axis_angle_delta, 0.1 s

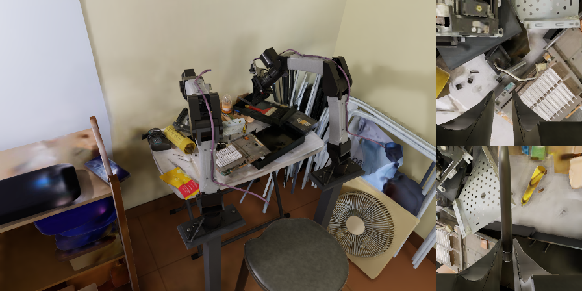R 413 -129 158, 38 48 -79, 16 -88 -45, 10. L 363 131 156, 28 -51 -82, -61 -75 26, 16. Camera -639 590 930, 69 -35 -63, -45 -89 0

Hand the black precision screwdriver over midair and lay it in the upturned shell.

right position: 3.1 -3.8 -0.6; rotation: -0.84 -0.24 0.49 7.3; gripper: 0.0
left position: -0.5 1.9 -2.6; rotation: 0.76 -0.28 -0.59 13.5; gripper: 1.7
